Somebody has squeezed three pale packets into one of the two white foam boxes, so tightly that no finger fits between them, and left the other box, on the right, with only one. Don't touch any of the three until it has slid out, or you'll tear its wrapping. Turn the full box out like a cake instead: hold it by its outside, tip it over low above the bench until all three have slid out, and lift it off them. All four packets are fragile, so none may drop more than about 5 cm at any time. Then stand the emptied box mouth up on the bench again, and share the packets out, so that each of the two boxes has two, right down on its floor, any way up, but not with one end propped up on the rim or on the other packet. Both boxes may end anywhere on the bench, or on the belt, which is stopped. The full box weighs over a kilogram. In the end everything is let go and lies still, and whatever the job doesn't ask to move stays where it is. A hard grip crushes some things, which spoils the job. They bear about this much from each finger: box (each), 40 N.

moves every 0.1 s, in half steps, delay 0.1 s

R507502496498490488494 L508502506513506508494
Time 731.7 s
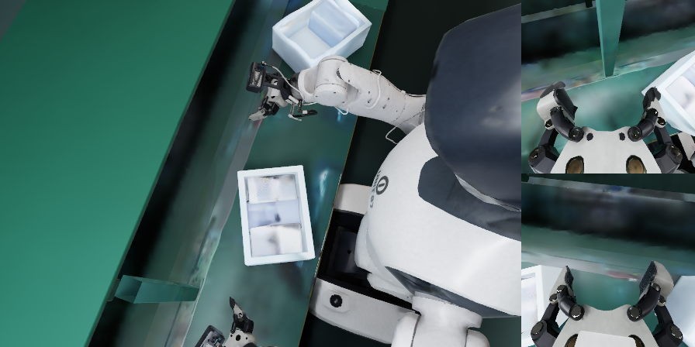C574 R492727373421559516516495599121e613719352 L472723226430556545552496585120e590707196

R515504493496482476494 L517502513526514515494
R515498501497480472488 L526514508530514513488
R513498500497480472488 L523514507530514513488
R513498500495480472488e463474578 L527516510531516511488e518482477
R512498498495480472488e470458599 L527516512532518508488e511478463
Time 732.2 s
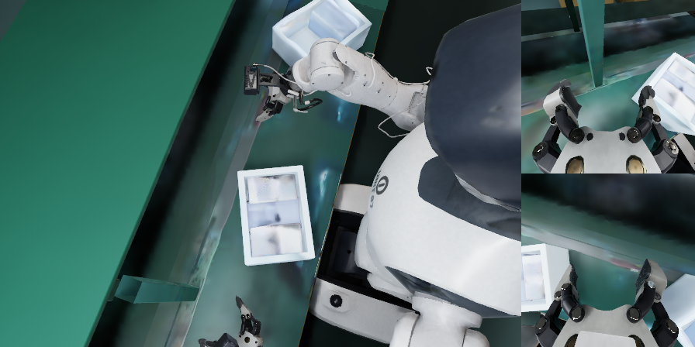C574 R496729369435576500499499600105e605716361 L476722230431533565564486576105e595705197

R515502501499480471488 L533522516530522503488
R516502497496482470488 L533520516530522503488
R516504499497482467488e473398623 L534520518530522501488e482468428
R517506501498482469488e466398600 L534522520530524496488e466444385
R515506501496482470488 L546538523523528486488
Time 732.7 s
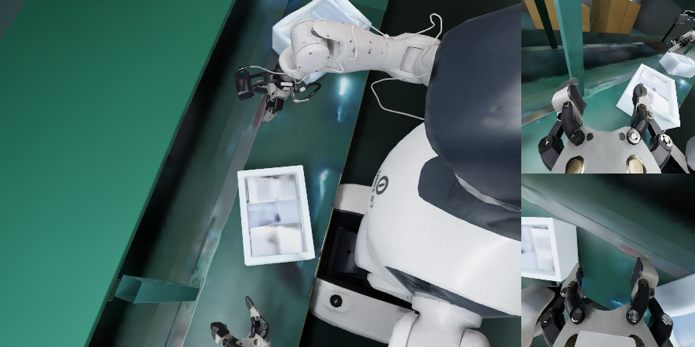C574 R501730366459590485482508598085e598699388 L483724235444507582578470555084e593700186

R516506499496484468488 L551542525520528479488
R516506497496486468488e448414547 L549536526520522472488e440444421
R514506497496486468488 L548538524516520467488e441448435
R512506498494488468488 L547540522511516465488
R513506494491488467488 L542536520506512462488
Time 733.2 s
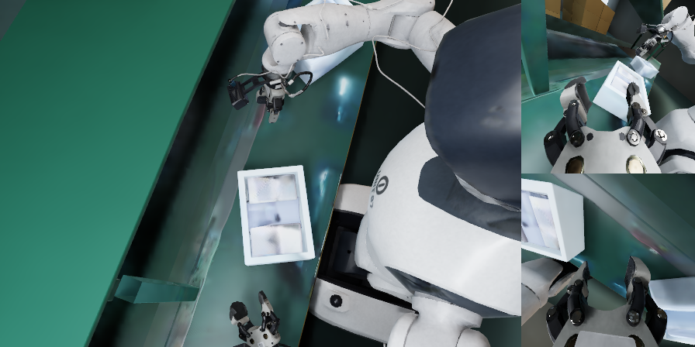C574 R506733363490596474472523593063e586679400 L494731240461500592577445532063e580686165

R514510491491490467488 L538532519504506461488e453454461
R511512488491492467488 L535532518504504461488e452452463
R511516484487494468488 L537530517503502459488
R509518482485498469488 L534528514501500460488
R509522476480502473488 L532524513500498462488
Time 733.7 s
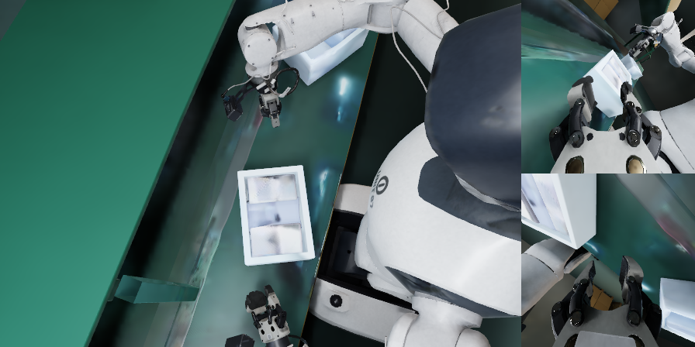C574 R510736357520590462474543587042e572666400 L501737244465508593554420527042e570676157

R505526471478506478488 L530526513499496460488
R501532466476512485488 L528524514499494460488
R500536462472516490488 L527522512500492462488
R498536463470518499488e503518497 L527522510498490463488
R492534465471520508488e512512504 L527522510498490463488
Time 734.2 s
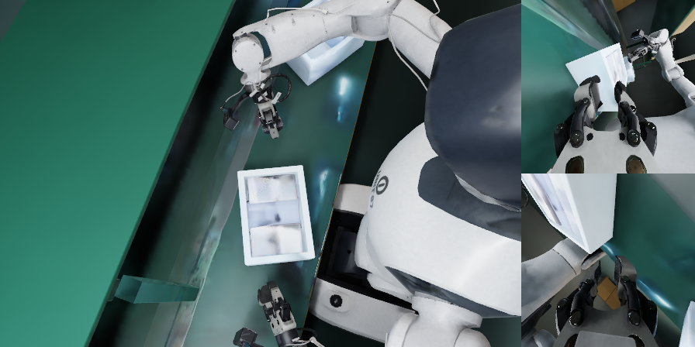C574 R511742348527575440488565575021e566668396 L507743247463520591522407530021e565670154

R493532473475520513490 L527520510500490462490
R492528477477520514492 L524518509499488465492
R499518485485512507494 L517512507499494479494e508496499
R496512487487510511495 L515510506500494481495e511500501
R491512484486512515500 L508510504499488477500
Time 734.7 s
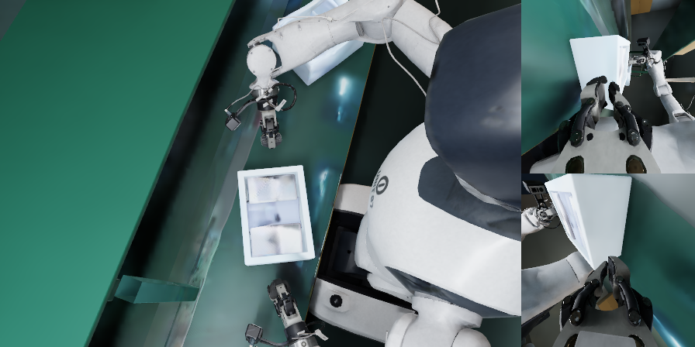C574 R508749341510564423490577563001e570672397 L511747249462532587493405531001e564667153

R496514487487512511500 L510508505499490479500
R499508490492506507500 L508504504500496487500
R496506493494504506504 L507506502499496490500
R496506493492506509500 L507506502498494488500
R496508493492508509500 L509506503500494487500
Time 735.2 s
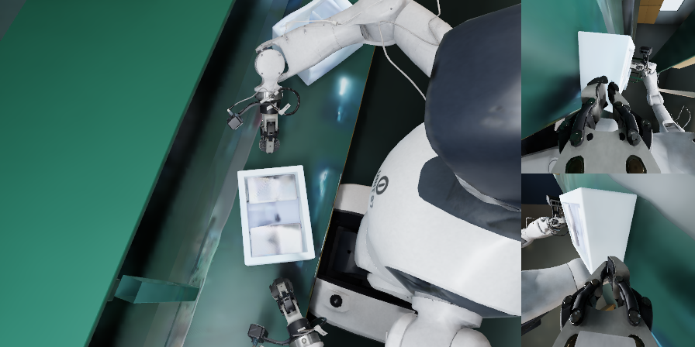C574 R507751337499557418487581556000e573675398 L512749250461538584478408531000e565667153

R498508494492506509500 L508506504500494487500
R496508493492504509500 L507508502498494488500
R496508495494506506500 L507506502499496490500
R497506499 L507504502500498494500
L504502501
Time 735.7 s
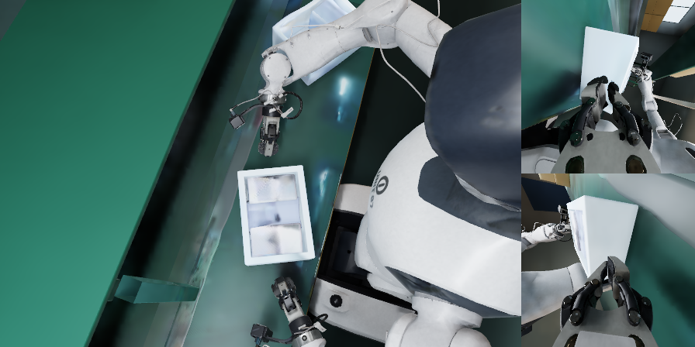C574 R505753336491551415484584552000e575677398 L513750250461542582468410530000e565667153

hold
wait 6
R503520482 L500522519
R507540464 L498546539
R510542461 L492544539
R510536465 L490532533
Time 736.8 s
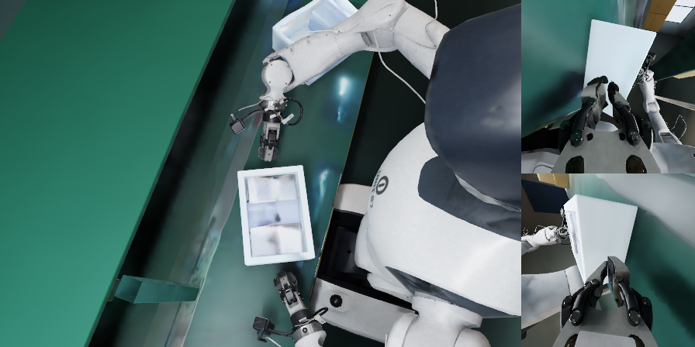C574 R505757332490551415484584552000e575679396 L514756255462543582466411531000e568673155

R506532468 L491528530
R506522468 L492518528
R506512475 L491508524
R505502477 L494498519
R507498477 L497492516
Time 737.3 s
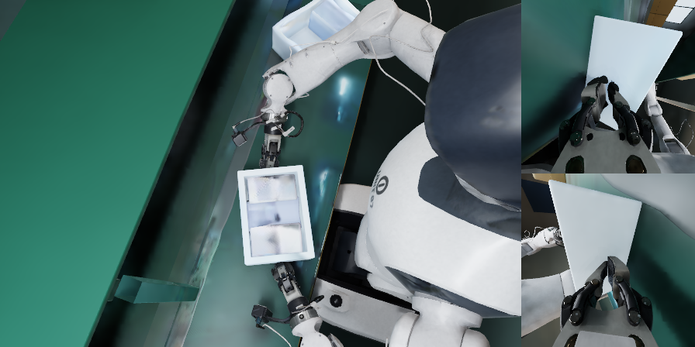C574 R506762326489551415484584553000e573682394 L513761261461543582466411531000e570682160

R510494472 L499486517
R500500500500500500500 L500500500500500500505
L500500500500500500505
R501500497 L502494493500500500505
L502494493500500500505
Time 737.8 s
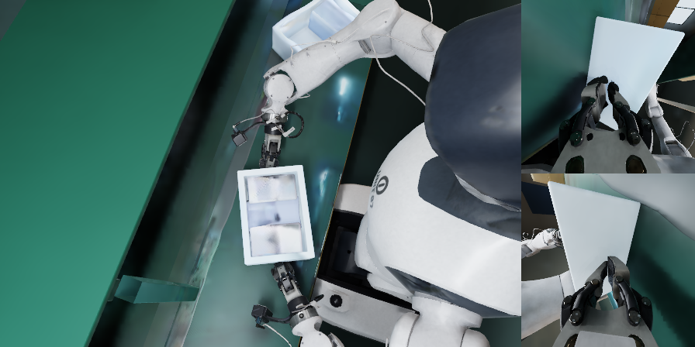C574 R506762326488552416484583553000e574682395 L513761261461544581466411532000e570682160

L500496494500500500505
L495496497501500502505
L496496499501500502505
L496498499501500502505
L496498499
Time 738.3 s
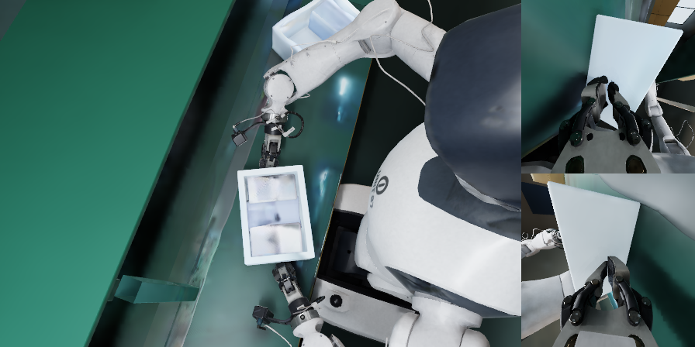C574 R506762326488552416485583553000e574682395 L514760260462544581466411531000e570681159

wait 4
R504502494 L498500501
R507502489499498498500 L494500502503500501500
R508502485497496499500 L492500501
R507500483 L495498504
R507498483 L499496504
R507496483 L501492508
R506496481 L501490508
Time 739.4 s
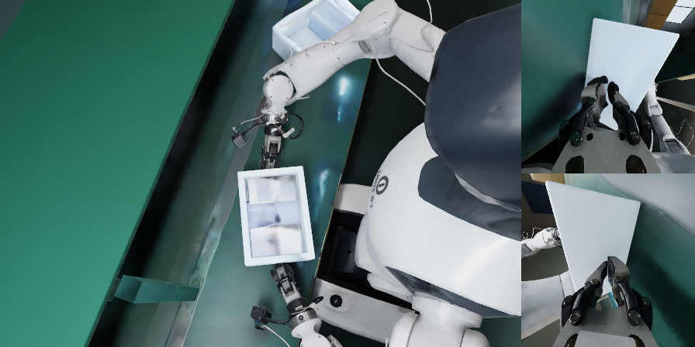C574 R506762325489552416485583553000e573682394 L513760260461543582467411531000e570681159

R506496481 L501492508
R507496483 L501492508
R507496483 L501492508
R507496483 L501492508
R507496483 L501492508
R507496483 L501492508
R507496483 L501492508
R507496483 L501492508
R505492484 L499488511
R506488485 L500484513
R506480481 L501474515
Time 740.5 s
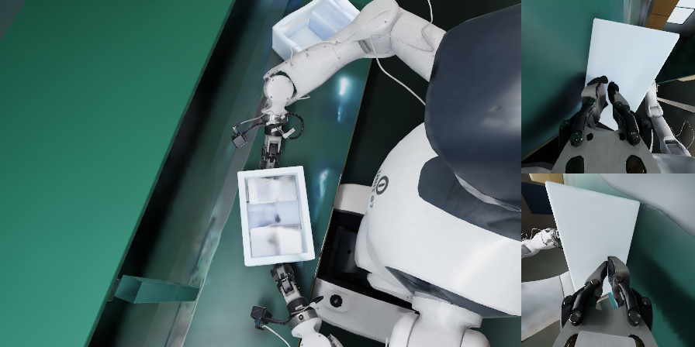C574 R506762325489553416485583554000e574682395 L513760260461544581466411532000e569681159

R505472477 L501466516
R501458478 L502452518507502502500
R497446480495498504500 L503440520507502502500
R497456480495498504500 L503454520507502502500
R495470478493498504500 L504470520507502502500
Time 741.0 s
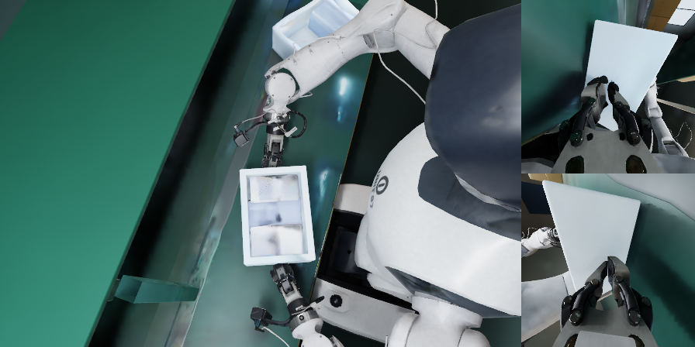C574 R508758325490555417487582556000e575679397 L512755260461545580466412533000e569677157

R495480478493496504500 L504478518507502502500
R495480478492496503500 L504478518507502502500
R495482478494498502500 L503478520507502502500
R495482478495498504500 L503478520507502502500
R495480478495498504500 L502478518507502502500
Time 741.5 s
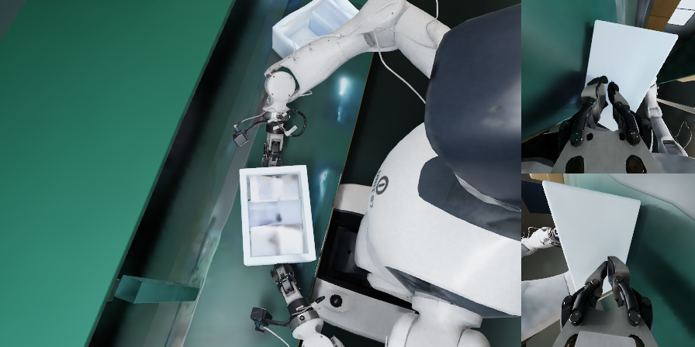C574 R508757325490554417486582555000e576679397 L512755260460546580466412533000e568676157

R497480480493498504500 L503478520507502502500
R497480480493498504500 L503478520507502502500
R496482480493498504500 L502478518507502502500
R497482480494498502500 L503478520507502502500
R497482480494498502500 L503478520507502502500
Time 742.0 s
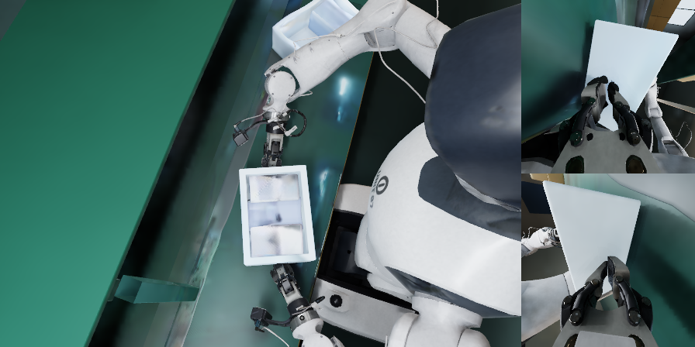C574 R508757325490554417486582555000e576678397 L512755260460546580466412533000e568677157

R491472491495494516500 L490466533503510514500
R486460503496490531500 L477454546499520528500
R482452510497490537500 L468444555501524534500
R482452510497492537500 L468448557499524534500
R484454509497490537500 L470450556499524534500
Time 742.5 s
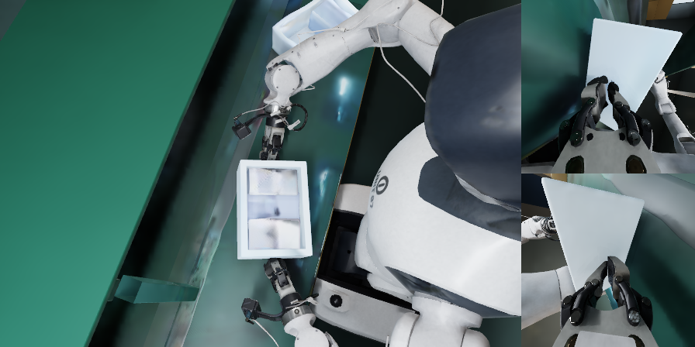C574 R506754330484554417469577556000e579677399 L508751264462544582486410542000e565679158

R485456511499490536500 L469450559501524534500
R483456512499492536500 L469454559503524533500
R484456509497492537500 L468458557503524533500
R485460511499492536500 L470460561503524533500
R485464513501492535500 L470460563503524535500
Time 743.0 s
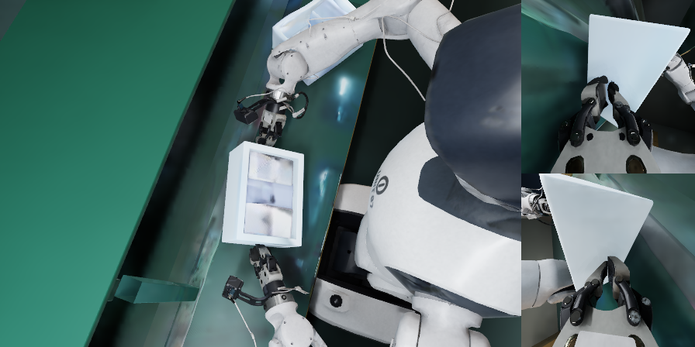C574 R502748339474553419445561557000e584674402 L499747273467540586521415548000e558684162

R486464515501494535500e528506503 L469460565505526534500
R486464515501496535500e530508503 L467460566504526532500
R488464515501496535500 L466462568504526532500
R488466515501496534500 L468464570507526534500e466542549
R488466515503494533500 L469464571509526533500e465540554
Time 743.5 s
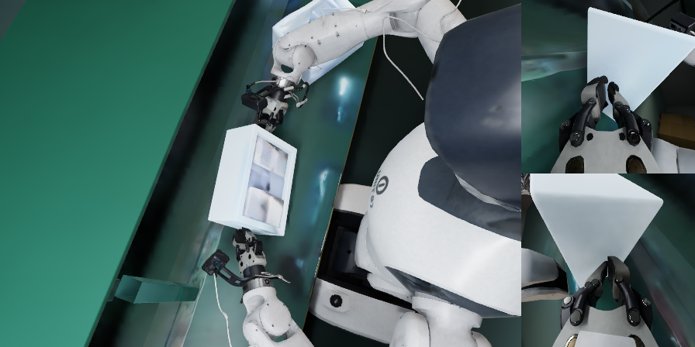C574 R499745349462551423429538560000e591674404 L489744284475535590554428543000e549692170

R486466515503494535500 L471464571508524531500
R485468513505494534500 L475464570507524534500
R485470513505492534500 L482468567507524534500
R484472514508490535500 L487470563509524535500
R483472512508490535500 L489470561509522535500
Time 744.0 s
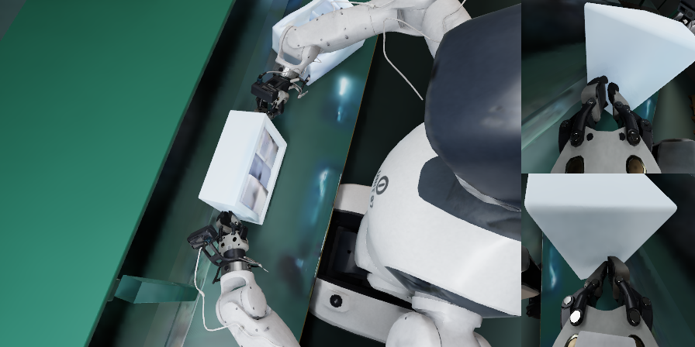C574 R497743358452548426419510558000e596674404 L479742295483531594580449531000e540699181

R481474513508488535500 L490472560509522535500
R482476515509488535500 L493470561509522535500
R480476515511488534500 L494472559509520535500
R482476510511488534500 L494470557509520535500
R482478510511488534500 L499472555509520535500
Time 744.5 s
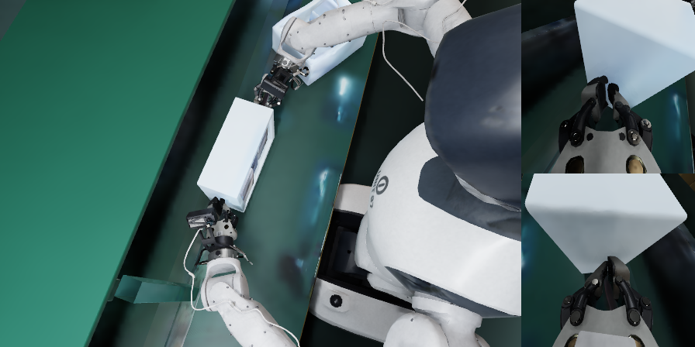C574 R494742365447545428416478549000e597674404 L473742303488526596596479517000e533701189

R485476505511486534500e490494501 L500474551509518535500
R485478501511484534500e490494501 L508476544509518535500
R488476496513482534500 L511476539508518535500
R489480491515482533500 L515478531505518534500
R491480484513480534500 L515478525506516536500
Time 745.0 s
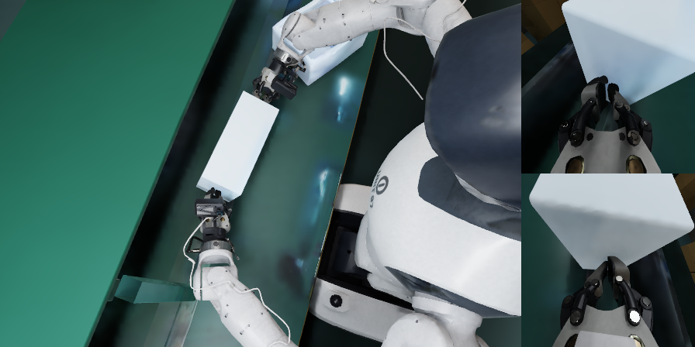C574 R493741370444543429420449533000e596673404 L469741308492523597599512505000e528700195

R494482481513480534500 L517480520506514536500
R494484481513480534500 L518484517506514536500
R496486480515480533500 L518484517506516536500
R496490480515480533500 L518484517506516536500
R503488478515478533500 L523486513506514536500
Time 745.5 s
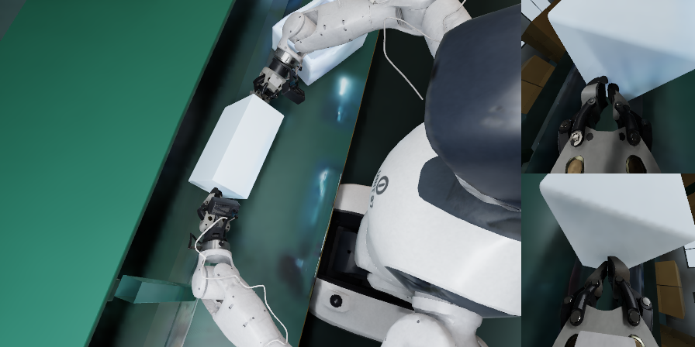C574 R492741371444541428434425510000e596673404 L468742308494523597589545495000e525698194

R509490476515480531500 L530490509503514535500
R515490476513484525500 L537488509505514528500
R522492476511486520500 L541486510505512522500
R522492476508486516500 L540488508506510519500
R520492477505488515500 L540488508506510517500
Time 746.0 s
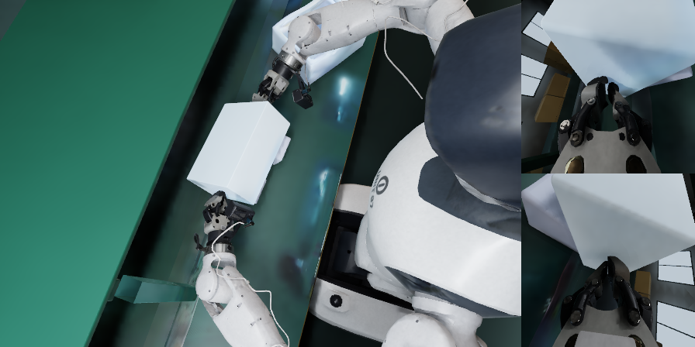C574 R496742368444540427451413490000e598672405 L471743306495523597573567488000e525696191

R518494479508488516500 L540490508506510517500
R518494479508488518500 L539488508506510517500
R516494480508488516500 L537490509504510518500
R516496480507488515500 L535490510504510518500
R515496480508490516500 L535490510506510517500
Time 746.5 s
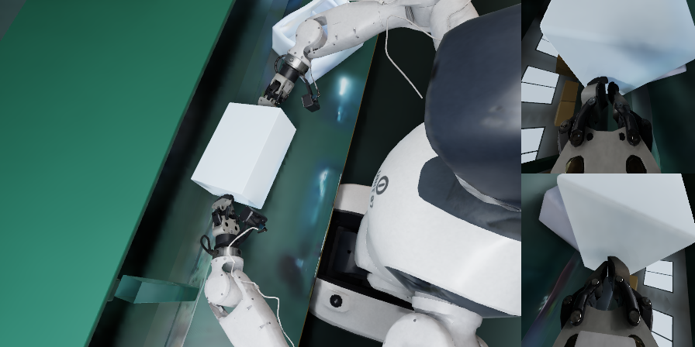C574 R501742366445539426464409478000e601671405 L476744305496523597560578484000e527696187

R515496480508490516500 L535492510506508517500e513506496
R516496478507488515500 L535492510506508517500e513506496
R516496478507488515500 L532490508505508515500
R514496479508488516500 L532492508505510515500
R516496478508488516500 L532492508506510517500
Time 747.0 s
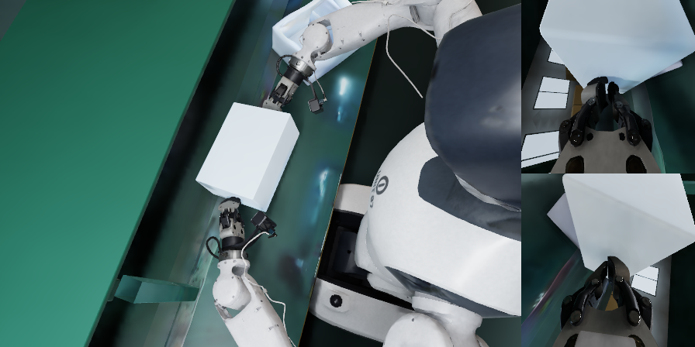C574 R504744365445540426478408467000e603670406 L479745303497523597546587481000e529696185

R516498478507488515500 L532494508506508517500
R516498478507488515500 L532494508503508516500
R514498479507488515500 L530494509503508516500
R514500479507488515500 L531492511505508515500
R512500479505488515500 L530496509505508515500
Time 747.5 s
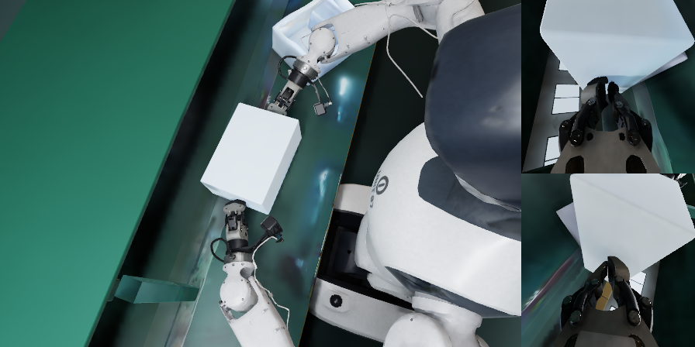C574 R507745363446540426492410457000e605670406 L482746302497522597531593480000e530695184

R514500479504490513500 L532502508503508516500
R512500479506490513500 L530502509503508514500
R511500477506488513500 L530502509504508511500
R511502477504488513500 L532504508504508511500
R511502477504490511500 L532506506502508512500
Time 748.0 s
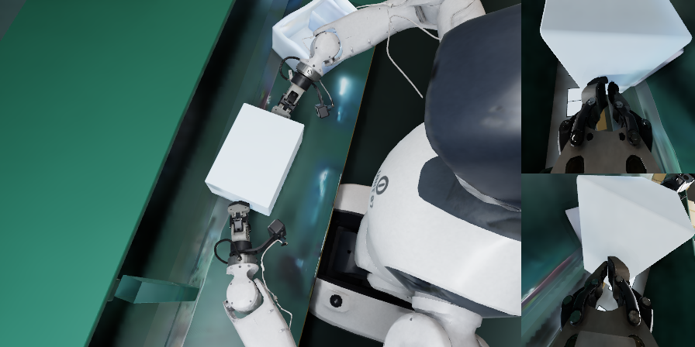C574 R510747362446540426504414450000e606670406 L484747301497521598516597479000e531695183

R511502477504490511500 L530506509502508512500
R513502475504488513500 L530506507502508512500
R513502477506488513500 L532508508502508512500
R513504477506490511500 L532508508502508512500
R513502477504490511500 L532508508501508510500
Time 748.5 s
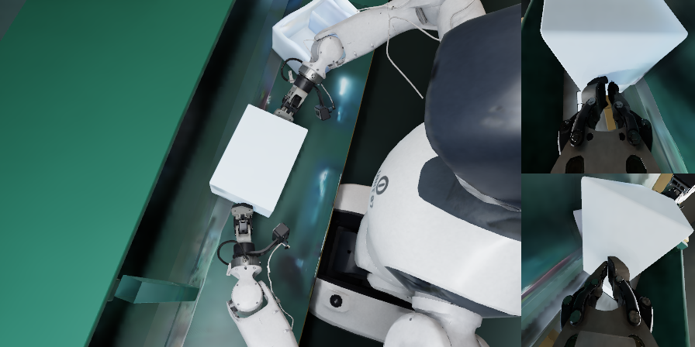C574 R512749361446541426516419444000e606670405 L486749300496522598502598478000e531695182

R515504474503488509500 L532508508501508510500
R513502477500490506500 L530504509504508505500
R512500479504488511500 L530502509504510511500
R513502481510484518500 L531502511503510520500
R511496484510484518500 L527496510502510518500
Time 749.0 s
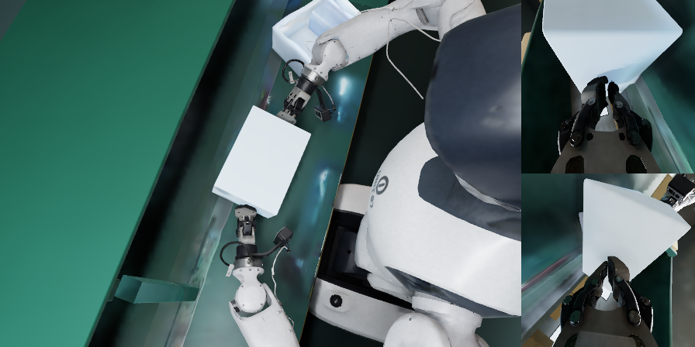C574 R514750360447541426527425440000e607670405 L488751299497522598489597478000e532695182

R506486485507488515500 L525488511501510516500
R504486486503492509500 L523488511503508509500
R502490487499494504500 L521488512504506501500
R502492487 L519492513
R502494487 L519494513
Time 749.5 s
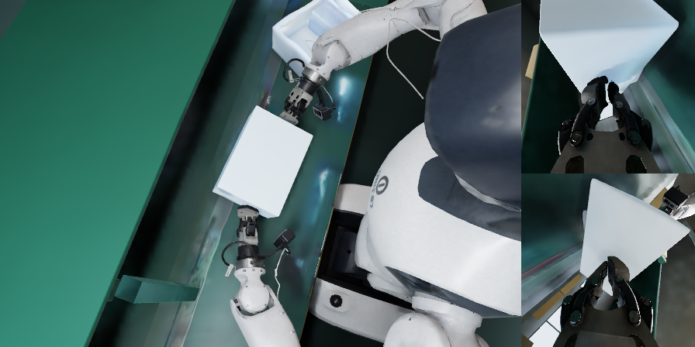C574 R515750360448541425536431437000e608670405 L489751299498522597479595478000e532695182

R502494487 L519494513
R502494487 L519494513
R502494487 L519494513
R502494487 L519492513
R496496487494500496500 L516494516504502492500
R492498488491502492500 L510496518504502488500
R488500489491502491500 L508500518503502484500
R487502487490502489500 L504500520503500482500
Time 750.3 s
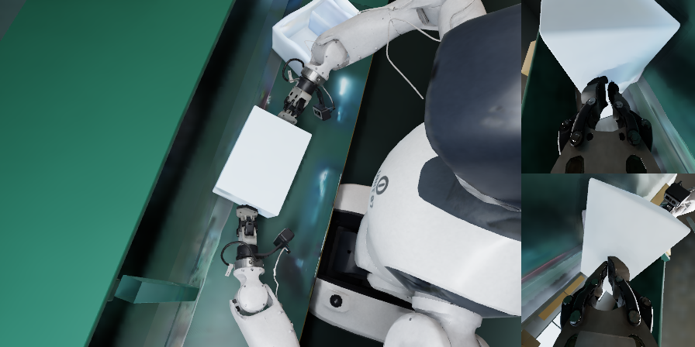C574 R514750360448541425531428438000e607670405 L488752299498522597485596478000e531695182

R487504487487504487500 L503498520504500482500
R487504487487504487500 L501498521505500484500
R487504487490502489500 L501498521505500484500
R488506489490502489500 L501500523505500484500
R490506489488502489500 L501500523505500484500
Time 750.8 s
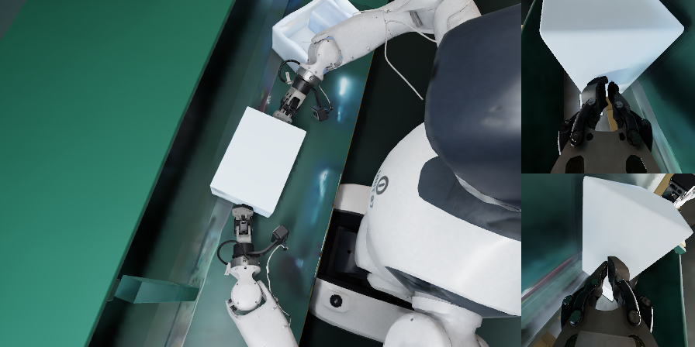C574 R511752361448541426518420443000e604673405 L485754300498522597500598478000e531697185

R490506489489502491500 L503500520505500484500
R489494487492502496500 L506490519503502491500
R489482487 L508480518
R493470485 L510468518
R495462485497496503500 L511462515506504498500
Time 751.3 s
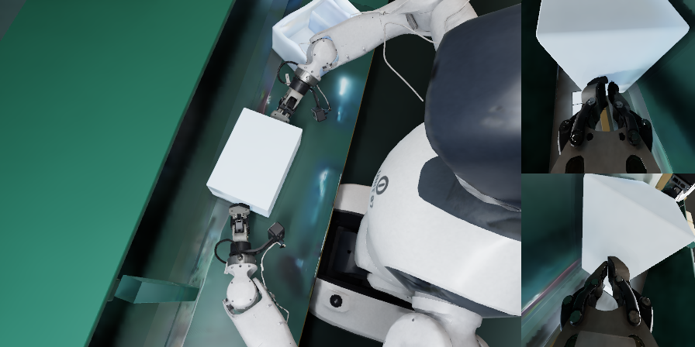C574 R509754362447542426510416446000e603674404 L484755301498523597509597477000e530698187

R495456485497496503500 L511456515506504498500
R493452485497496503500 L511452515
R493464485497496503500 L513466515
R495478485497496503500 L515480514
R495486485 L515488514
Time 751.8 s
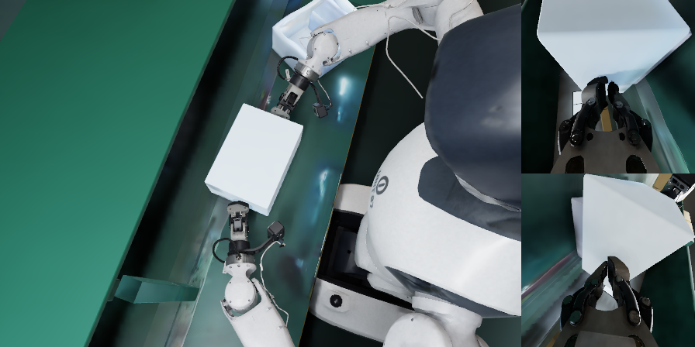C574 R509748362448542426510416446000e605670405 L483749301498522598509597478000e529695184

R496486487 L515488514
R496488487 L515488514
R496488487 L515488514
R496488487 L515488514
R496488487 L515488514
R496472487497496505500 L515472512504504501500
R496454489500496506500 L515456512503504503500
R496440489500496506500 L513442513
R496436489497496505500 L512438511
R496426489497496505500 L512426511504504501500
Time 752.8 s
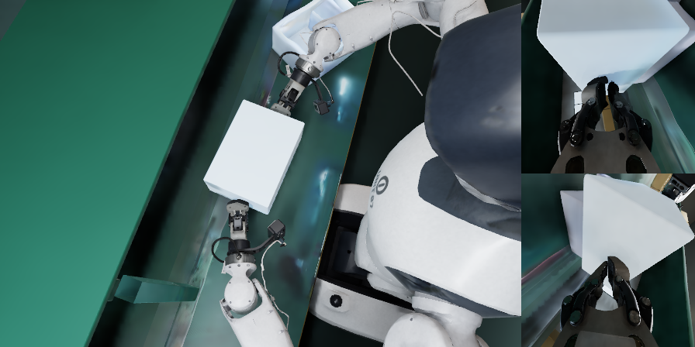C574 R509741362448541425511417446000e608667406 L483742301498522597508597478000e529693181

R497416491 L514418510
R496406487495500497500 L515408506504502494500
R496404480491502492500 L513404500504500486500
R497424472486506484500 L511426488503496476500
R497448467482510477500 L511450482502494468500
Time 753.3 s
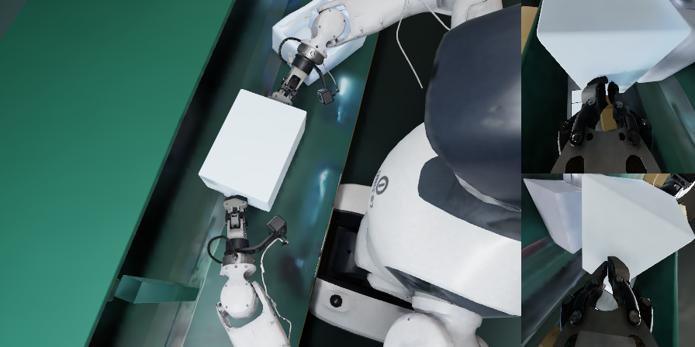C574 R509723361448541425504414449000e613660407 L483724300498522598516596479000e529686174

R500466462479512473500 L509472476499492465500
R500472462479512473500 L509480476498492463500
R499476460480512473500 L510484473498490463500
R497478461480512473500 L510486472498490463500
R496482457480512473500 L508492468498490463500e520484479
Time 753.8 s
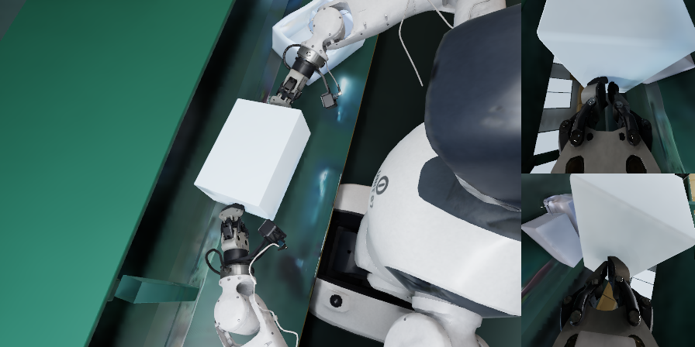C574 R508718354449542425474409467000e614658407 L483718292495525597548585480000e531679168

R497486453480512473500 L504496463498490463500e520482479
R497488448480514473500 L505498458498488463500
R497488446480514473500 L506496456496488463500
R498488444480512471500 L507498451494488464500
R497488440482512470500 L506498449494486464500
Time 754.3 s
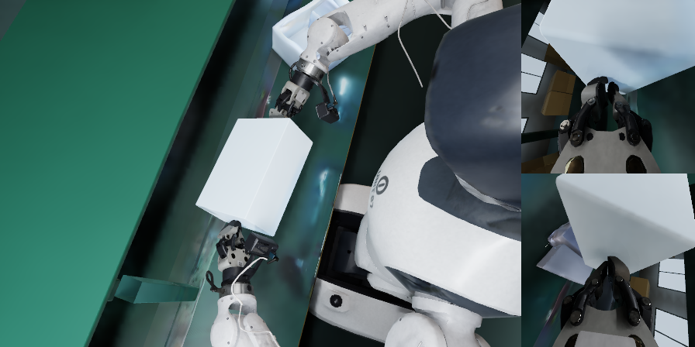C574 R508717343450544426446417488000e612660407 L483718281493530595576564485000e535672162

R496488438482512472500 L504498450494486464500
R496488438482512472500 L506498448494486464500
R498488435482512472500 L506498448494486464500
R497488434484512472500 L506500448494486464500
R497488434484512472500 L504500448494486464500
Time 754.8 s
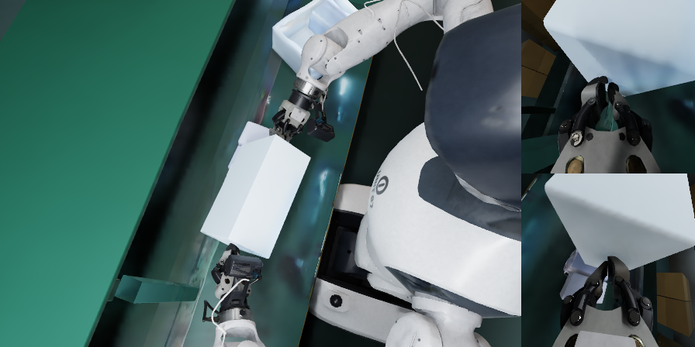C574 R507718329452547426424436508000e607664407 L482717267490538592594535496000e538659156

R498486435482512472500e472536492 L506500448492486465500
R497486434482512472500e472538490 L504500448494484464500
R499490433484512470500 L504500450494484464500
R499492433485512469500 L506504448494484464500
R496490432486512471500 L505506446494484464500
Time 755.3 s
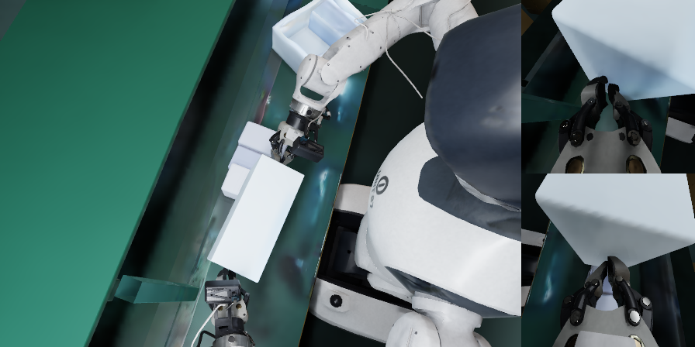C574 R507718315457551426411463526000e599671405 L481717252489547588599504510001e539645154

R496494430486512471500 L506510443492484465500
R497500427487510468500 L506512441492484465500
R499504427489510468500 L505514439492484465500
R494506426489510468500 L503518440494484464500
R495510428491510467500 L504520442494482464500
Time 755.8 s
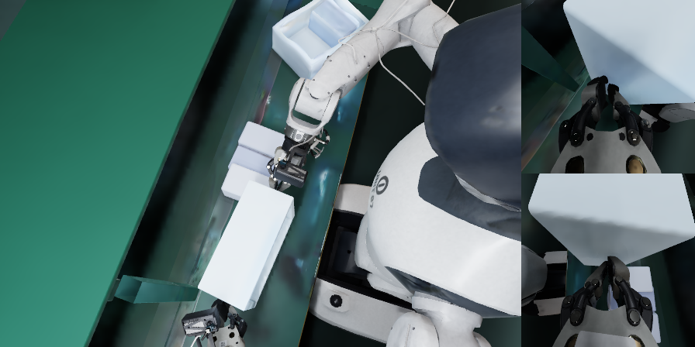C574 R507720298464557426408493539000e586679400 L481720236491556582593475527000e540635154

R494512432492510469500 L504520442494480464500e492480507
R496512436492510469500e451542455 L504520448494482464500e489486506
R494516439493510466500e454542452 L504524450492482465500
R494516445493512466500 L503524457495480466500
R492514450494514468500 L503522463497480467500
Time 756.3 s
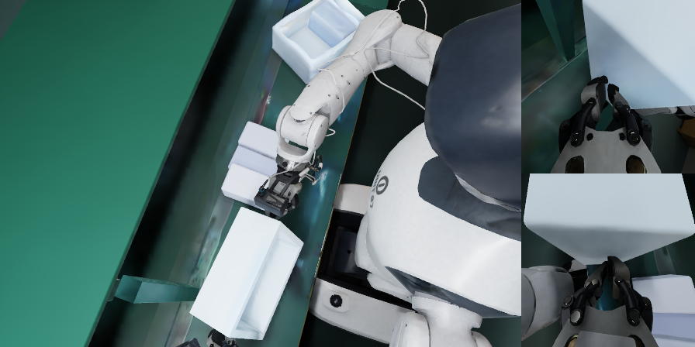C574 R507726283476563426415523548000e573688390 L481725221496564576575451545000e538633155

R493516460494514468500 L504522473499478466500
R494518464494514470500 L503522478499476466500
R494520468494516470500 L503524482500476468500
R496522470494514470500 L501526483500476468500
R497526472496514468500 L499528485500476468500
